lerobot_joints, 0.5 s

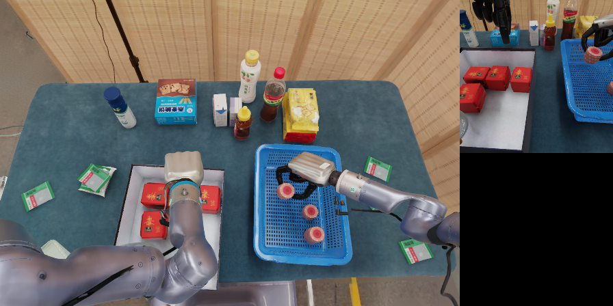R joints 41 -61 9 -79 -120 43 54, 392 -218 131, -38 60 -71, 82 57 4, 39, tips -19 88 117, -36 124 135, -34 80 85, -48 80 71, -62 79 58. L joints -119 -73 -10 -103 -56 67 53, 415 23 197, -7 -14 -99, 100 -1 -7, 56, tips -6 84 127, 8 131 142, 19 78 94, 34 77 79, 51 79 68. Camera 199 -22 831, 41 -7 -91, -12 -99 2
{"right_j1.pos": 41.2, "right_j2.pos": -60.7, "right_j3.pos": 9.4, "right_j4.pos": -79.0, "right_j5.pos": -119.6, "right_j6.pos": 42.6, "right_j7.pos": 53.9, "right_grip.pos": 38, "right_thumb_x.pos": -18.7, "right_thumb_y.pos": 88.3, "right_thumb_z.pos": 116.9, "right_index_x.pos": -35.6, "right_index_y.pos": 123.9, "right_index_z.pos": 134.9, "right_middle_x.pos": -34.5, "right_middle_y.pos": 80.2, "right_middle_z.pos": 85.3, "right_ring_x.pos": -48.3, "right_ring_y.pos": 80.1, "right_ring_z.pos": 71.0, "right_little_x.pos": -61.5, "right_little_y.pos": 79.2, "right_little_z.pos": 57.6, "left_j1.pos": -118.6, "left_j2.pos": -73.3, "left_j3.pos": -10.4, "left_j4.pos": -102.5, "left_j5.pos": -56.5, "left_j6.pos": 67.1, "left_j7.pos": 52.5, "left_grip.pos": 54, "left_thumb_x.pos": -6.1, "left_thumb_y.pos": 84.0, "left_thumb_z.pos": 127.3, "left_index_x.pos": 8.3, "left_index_y.pos": 131.3, "left_index_z.pos": 142.5, "left_middle_x.pos": 19.2, "left_middle_y.pos": 78.1, "left_middle_z.pos": 94.4, "left_ring_x.pos": 34.2, "left_ring_y.pos": 77.2, "left_ring_z.pos": 78.9, "left_little_x.pos": 50.9, "left_little_y.pos": 78.9, "left_little_z.pos": 68.4}

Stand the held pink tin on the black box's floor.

{"right_j1.pos": 43.2, "right_j2.pos": -62.4, "right_j3.pos": 19.8, "right_j4.pos": -88.2, "right_j5.pos": -104.7, "right_j6.pos": 26.0, "right_j7.pos": 40.4, "right_grip.pos": 0, "right_thumb_x.pos": -18.8, "right_thumb_y.pos": 88.2, "right_thumb_z.pos": 116.9, "right_index_x.pos": -35.6, "right_index_y.pos": 123.9, "right_index_z.pos": 134.9, "right_middle_x.pos": -34.5, "right_middle_y.pos": 80.2, "right_middle_z.pos": 85.3, "right_ring_x.pos": -48.3, "right_ring_y.pos": 80.1, "right_ring_z.pos": 71.0, "right_little_x.pos": -61.5, "right_little_y.pos": 79.2, "right_little_z.pos": 57.6, "left_j1.pos": -120.8, "left_j2.pos": -74.6, "left_j3.pos": -11.0, "left_j4.pos": -99.5, "left_j5.pos": -61.5, "left_j6.pos": 71.0, "left_j7.pos": 52.8, "left_grip.pos": 53, "left_thumb_x.pos": -6.1, "left_thumb_y.pos": 84.0, "left_thumb_z.pos": 127.3, "left_index_x.pos": 8.3, "left_index_y.pos": 131.3, "left_index_z.pos": 142.5, "left_middle_x.pos": 19.2, "left_middle_y.pos": 78.1, "left_middle_z.pos": 94.4, "left_ring_x.pos": 34.2, "left_ring_y.pos": 77.2, "left_ring_z.pos": 78.9, "left_little_x.pos": 50.9, "left_little_y.pos": 78.9, "left_little_z.pos": 68.4}
